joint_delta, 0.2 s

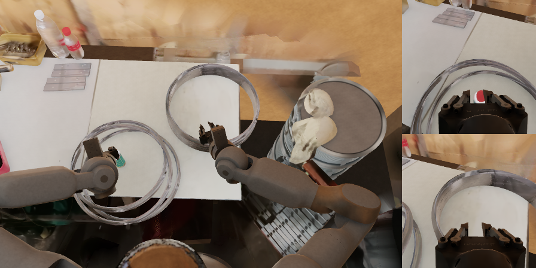R joints -10 48 -56 106 87 -20 47, 572 -61 117, 73 25 -63, 35 -93 3, 27. L joints 141 27 -76 -129 -135 -16 -67, 446 278 155, 55 21 -81, 37 -93 2, 27. Camera 28 -41 1259, 40 -1 -91, 3 -100 2

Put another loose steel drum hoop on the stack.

R450552506551486509603501 L459336562442589589524501
